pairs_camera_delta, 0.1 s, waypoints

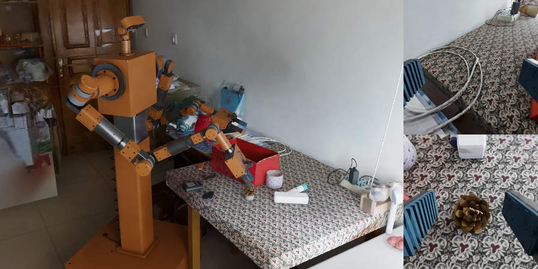R 209 201 1751, 56 80 22, -12 34 -93, 59. L 224 -40 2245, 87 46 -16, -34 34 -88, 88. Camera 873, 0 -94 -34

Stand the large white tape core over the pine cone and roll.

R: position x=+35 y=-1 z=-22 rotation rx=+7.5 ry=+8.6 rz=+3.6 grip=+1
